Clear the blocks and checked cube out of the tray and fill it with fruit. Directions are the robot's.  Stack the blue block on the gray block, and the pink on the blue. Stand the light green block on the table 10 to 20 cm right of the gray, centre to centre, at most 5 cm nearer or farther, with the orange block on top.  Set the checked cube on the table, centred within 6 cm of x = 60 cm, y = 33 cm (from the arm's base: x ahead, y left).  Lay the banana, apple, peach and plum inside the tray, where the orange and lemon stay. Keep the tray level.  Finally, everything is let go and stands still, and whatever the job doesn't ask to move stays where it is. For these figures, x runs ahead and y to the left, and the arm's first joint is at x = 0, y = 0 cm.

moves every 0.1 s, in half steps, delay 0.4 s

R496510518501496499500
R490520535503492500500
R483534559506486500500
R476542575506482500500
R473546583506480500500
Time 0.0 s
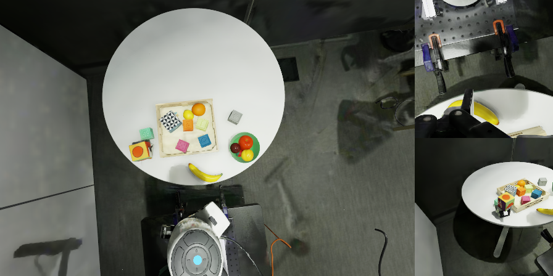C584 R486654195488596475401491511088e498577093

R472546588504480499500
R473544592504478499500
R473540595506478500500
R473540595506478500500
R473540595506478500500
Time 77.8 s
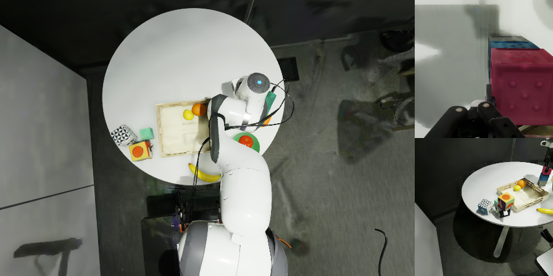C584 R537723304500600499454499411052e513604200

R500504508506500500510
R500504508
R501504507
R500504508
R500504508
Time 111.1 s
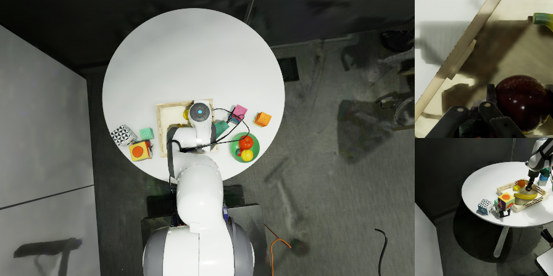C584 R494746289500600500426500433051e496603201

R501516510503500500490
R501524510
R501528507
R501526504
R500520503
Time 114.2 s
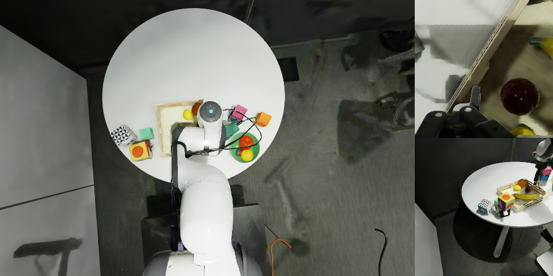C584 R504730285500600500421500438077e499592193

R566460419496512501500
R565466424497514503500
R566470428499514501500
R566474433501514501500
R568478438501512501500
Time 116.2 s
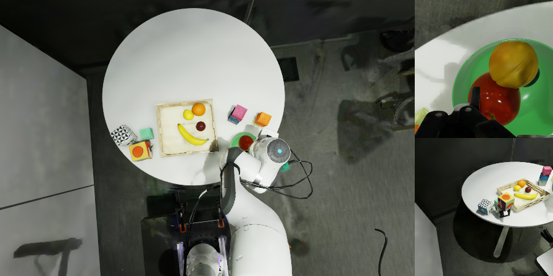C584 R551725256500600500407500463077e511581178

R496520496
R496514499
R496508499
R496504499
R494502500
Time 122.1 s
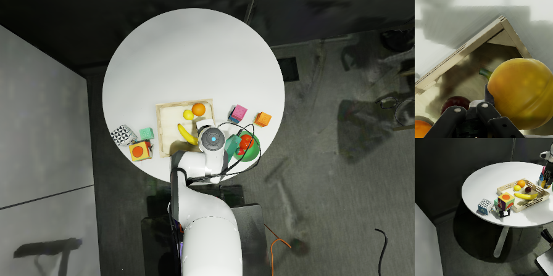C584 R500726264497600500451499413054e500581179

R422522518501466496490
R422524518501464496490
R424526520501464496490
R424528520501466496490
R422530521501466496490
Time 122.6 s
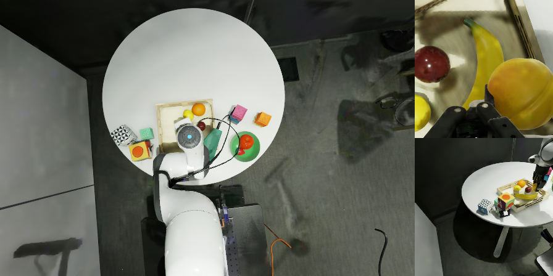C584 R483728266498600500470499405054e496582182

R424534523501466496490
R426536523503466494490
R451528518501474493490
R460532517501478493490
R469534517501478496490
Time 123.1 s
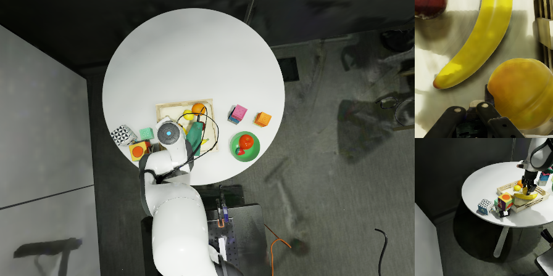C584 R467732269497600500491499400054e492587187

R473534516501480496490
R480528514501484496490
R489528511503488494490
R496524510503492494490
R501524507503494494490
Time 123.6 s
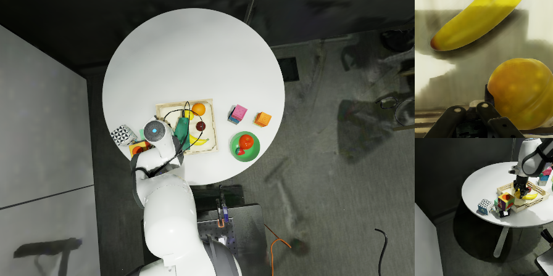C584 R456738271498600499505500400054e489592192

R504522507503494494490
R507520507503496494490
R508520508501496493490
R508520508501496493490
R508514508503496492490
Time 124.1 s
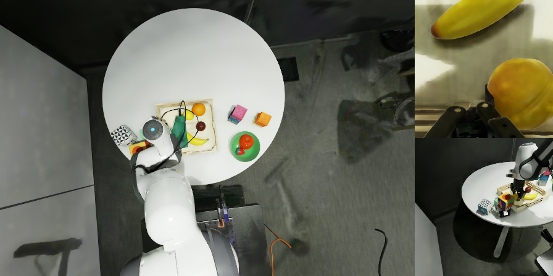C584 R453743272497600499510499401054e488596196

R508508506504496493490
R507504504504496493490
R508500503503496494490
R508498503501496493490
R508498503501496493490
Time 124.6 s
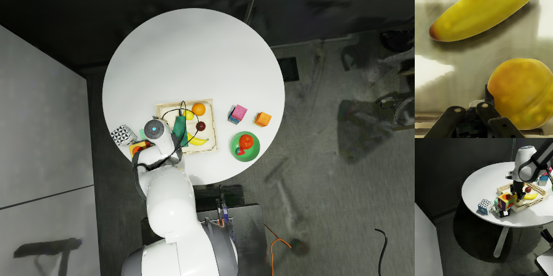C584 R453747273497600499511499401054e488599198

R510498501501496493490
R510500501501496493490
R508500500501496493490
R508500500501496493490
R508500500501496493490
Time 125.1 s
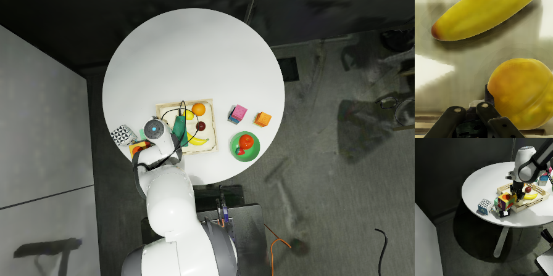C584 R453747273497600499511500401054e488599199

R510500501501496493490
R510500501501496493490
R508498500501498493490
R508498500501498493490
R507498499
R507498499
R507498499
R508498500
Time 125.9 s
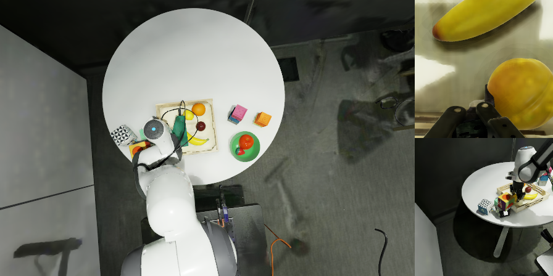C584 R453747273497600499512500401054e487599199

R508498500
R506498500
R506496500
R504496499
R504496499
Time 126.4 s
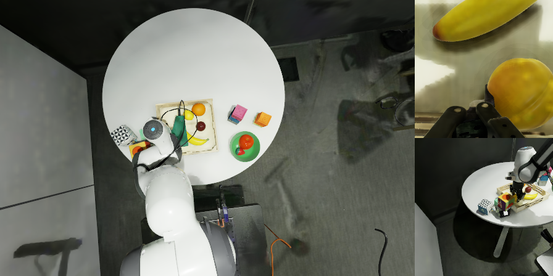C584 R453747273498600500513500401054e487599199

R504496499
R504496499
R504504504503502497490
R503510508
R500514508
R499520507
R497520506
R497518506
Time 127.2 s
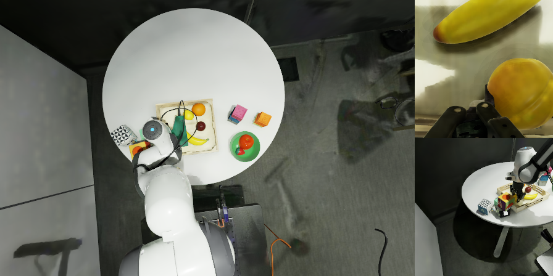C584 R454748273500600500513500401054e487600199

R497512506501502501531
R499508507501502501531
R500506506503502500531
R499504504503502500523
R499504504501500501514
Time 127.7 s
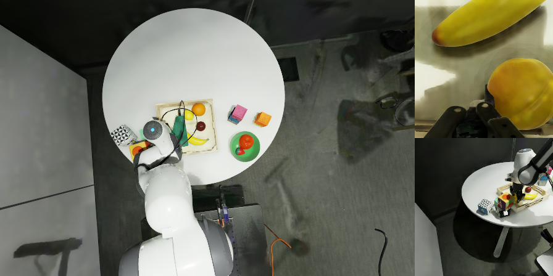C584 R454750274500600500513500401054e486601200

R499504501501500501506
R499504501
R499504501
R499504501
R499504501
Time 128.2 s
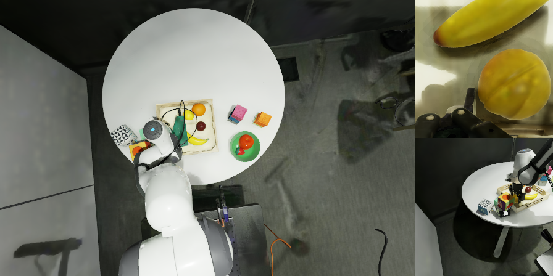C584 R454750274500600500513500401085e486601200

R499504501
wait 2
R507474484496508499500
R513446467492514497500
R525420466492528497500
R537400463492542497500
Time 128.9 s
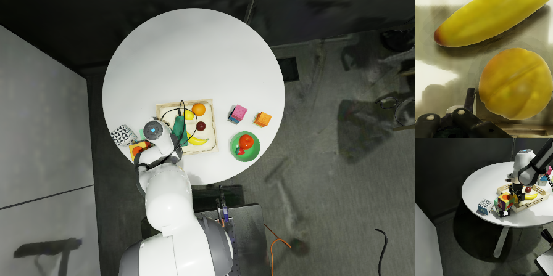C584 R453751274500600501513501401085e486601200

R551394463493550499500
R564398459493552499500
R575412456493554499500
R582426455493554499500
R585438455493554501500
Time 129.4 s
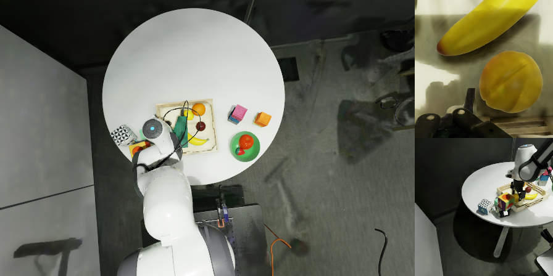C584 R456743275500600501499501400085e487597197

R585444455493554501500
R585450455493554501500
R583452456493554501500
R582456458493554501500
R582460458493554501500
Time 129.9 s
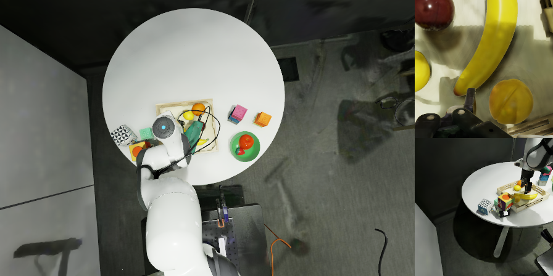C584 R470731273501600500467501406085e490588188

R582464463494554503500
R581470467497554503500
R582474472497554503500
R579478474499554504500
R579482477499554504500
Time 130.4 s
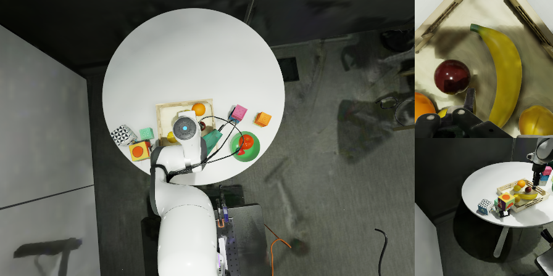C584 R487725272502600500438501422085e494583183

R579484480500554506500
R579484477499554504500
R579484477499554504500
R579486477499554504500
R578486479500554506500
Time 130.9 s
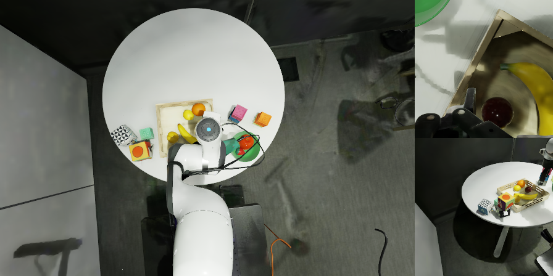C584 R504723271502600500415502447085e497582181

R576490480500554506500
R576492483500554506500
R576496486500554506500
R576502489499552507500
R576510491499552507500
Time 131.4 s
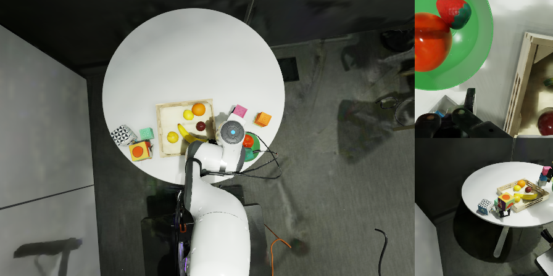C584 R522723269503600501403503477085e501582181

R575518493497552506500
R549516496497538506500
R538524499497536506500
R530528501499534507500
R528530503499532507500
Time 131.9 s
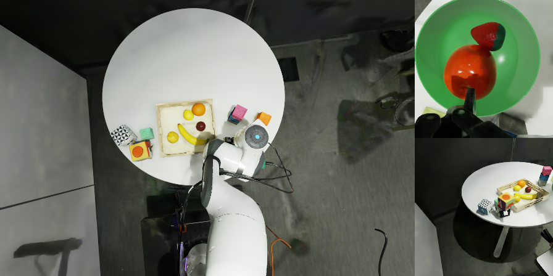C584 R539722267503600501401502510085e504582181

R524526501499526507500
R514526503499518504500
R503526506499512504500
R496524507500508506500
R494524508500506506500
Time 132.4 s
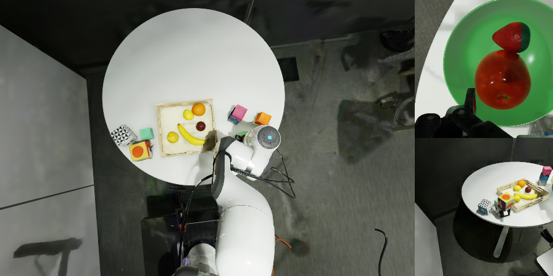C584 R548727266502600501405502530085e507586185

R494522508501504504500
R494522508501504504500
R493522507501504504500
R492518506501504507500
R490512507501504507500
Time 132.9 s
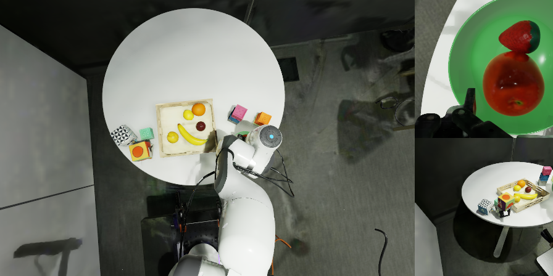C584 R550731266502600499406502535085e508588188

R490506507501504507500
R492502506503502506500
R490502504503502506500
R490502504503502506500
R490502501500502506500
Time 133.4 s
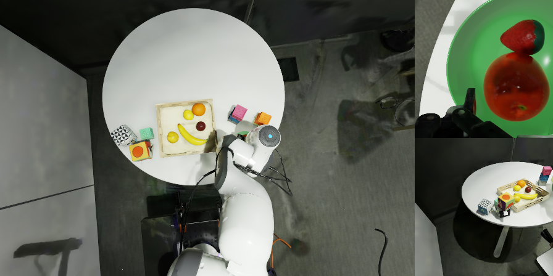C584 R551734267503600499407503536085e508590190

R490502501500502506500
R490502501500502506500
R490502501500502506500
R490502501500502506500
R490502501500502506500
R492502500500502506500
R494502500
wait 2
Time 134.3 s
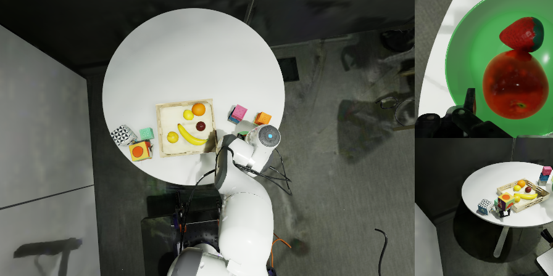C584 R551734267502600500407502536085e508590190

hold
hold
R500512503
R504524507501500501500
R504540507
R504550507
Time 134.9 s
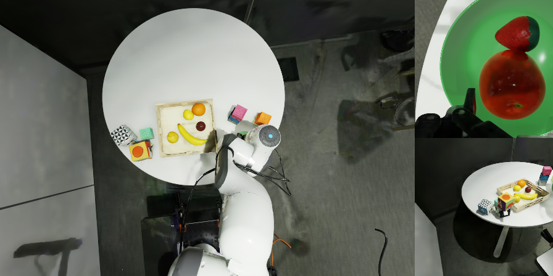C584 R550734268501600500407501537085e509591190

R504554507
R506556508
R506550508
R506544508
R507530510
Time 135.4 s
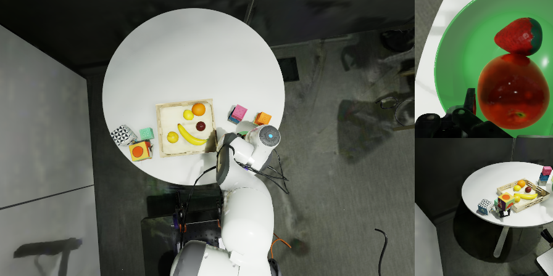C584 R550739268499600499407500537085e510593192

R506520508
R506512508
R506508508
R504504507503498497460
R506502506503498497460
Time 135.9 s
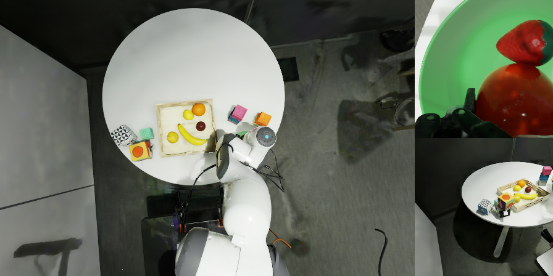C584 R550748268499600499407500537085e512598196

R504502504503498497460
R503504503503498497460
R504504501503498497460
R504504501503500497460
R504504501503500497460
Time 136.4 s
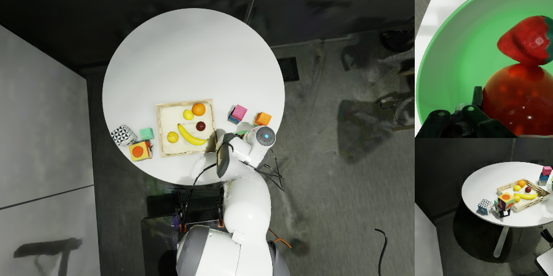C584 R550749269499600499407500537072e512600197

R504504501
R504504501
R504504501
R504504501
R496494484497500500490
R486482466493500501490
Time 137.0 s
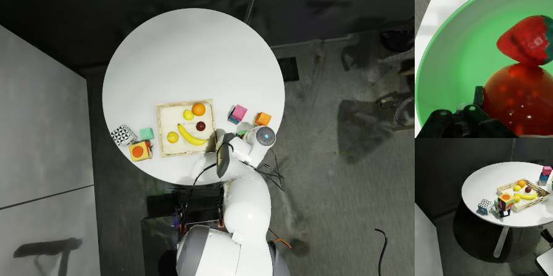C584 R550749269499600499407500537071e512600197

R486464466493500501490
R487444467493500501490
R482404473494488503490
R476370479493474501490
R458358483493464501490
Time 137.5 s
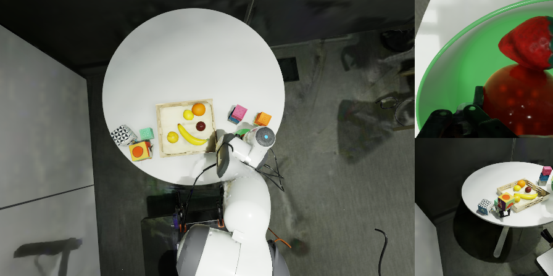C584 R550749269500600500407500537071e512599197

R441358486493460501490
R424382486494462500490
R417408487493464499490
R412432489493466499490
R412448492493466499490
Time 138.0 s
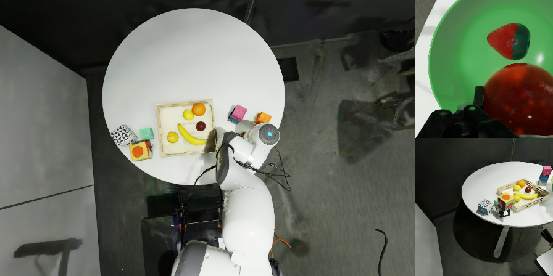C584 R548735270499600500404499527071e510592191

R414460499493466499490
R418468506494468497490
R418474511496468496490
R419478518497468497490
R421482526499466496490
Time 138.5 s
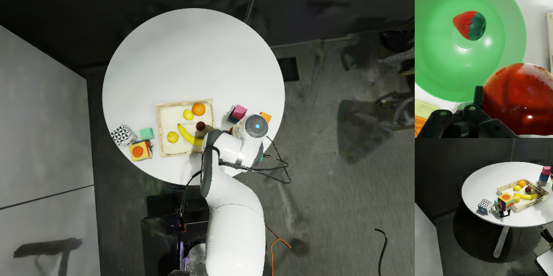C584 R532722274498600500400498505071e504585184

R424486531499466496490
R424492531497468494490
R422498530497468494490
R422504527496468496490
R422508527494466494490
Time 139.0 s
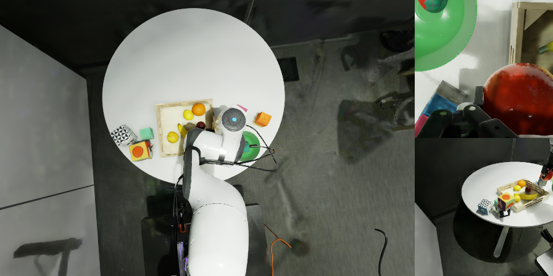C584 R515720279498600501401498486071e500585185

R425510527494466494490
R425512527494466494490
R425514527494468494490
R425516527494468494490
R425518527494468494490
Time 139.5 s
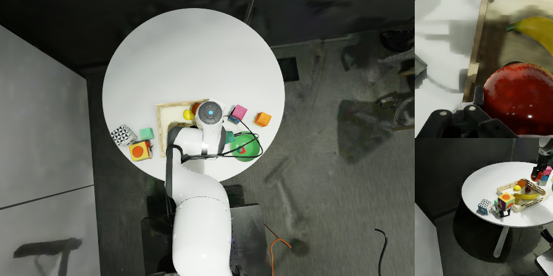C584 R499721285498600503406499466071e496587187

R426520528494468494490
R426522528494466492490
R428524530494466492490
R428526530496466493490
R429528531496468493490
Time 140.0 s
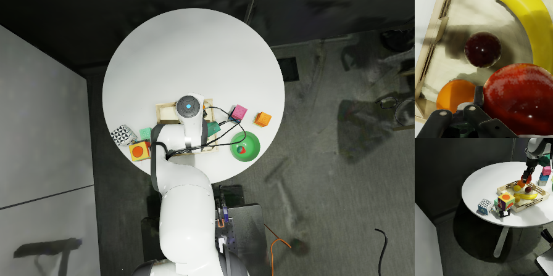C584 R482725291497600503414499449071e492591192

R432532531496468493490
R435536531496468493490
R456526524496476493490
R466528523494478492490
R475528520496480490490
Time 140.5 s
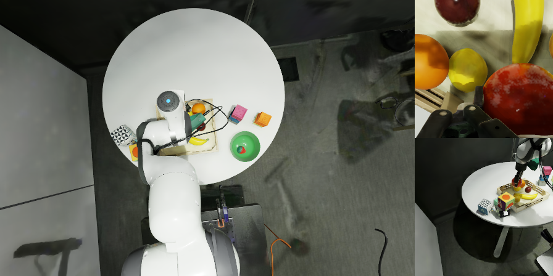C584 R466730296497600502426499433071e488598198

R476526518497480492490
R483522514497484492490
R490520510496488493490
R500518508496492493490
R504516507497494492490
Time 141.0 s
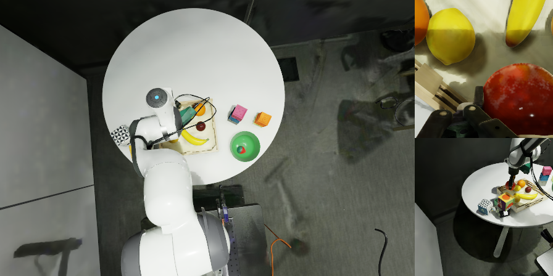C584 R456737300497600502436499423071e485606203

R506514506497494492490
R504514504497494492490
R504512504497494492490
R504512504497496492490
R504508504499496493490
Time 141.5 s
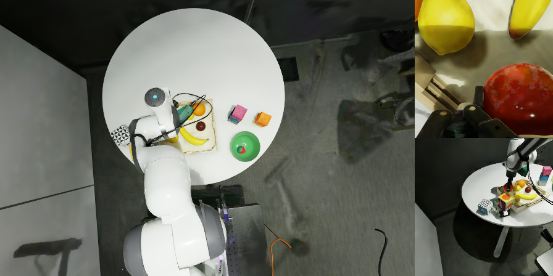C584 R454742301497600501439499420071e484611205

R504502504499496493490
R503498503499496493490
R504494501499496493490
R504492501499496493490
R504492501499496493490
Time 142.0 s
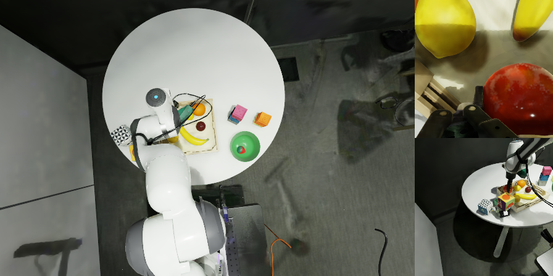C584 R454745302497600501440498420071e483613207

R504494501499496493490
R504494501499496493490
R506494500499496493490
R506494500499496493490
R506494500499496493490
R506494500499496493490
R506494500499496493490
R504494499499496493490
R503494497497498494490
R503496497
R504498499
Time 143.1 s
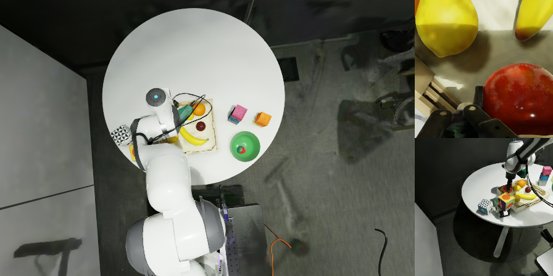C584 R454746302497600501441499420071e483614207

R504498499
R504498499
R504498499
R504500499
R504500499
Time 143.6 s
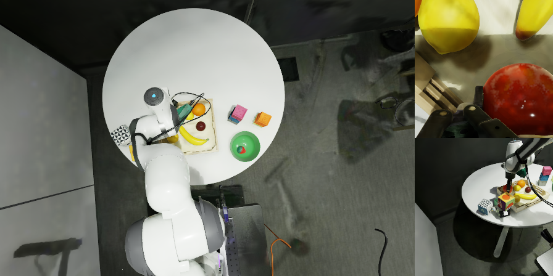C584 R454745302498600500442499419071e483614207

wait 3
R501508504501502499490
R500516508
R499522510
R499528510
R499524507
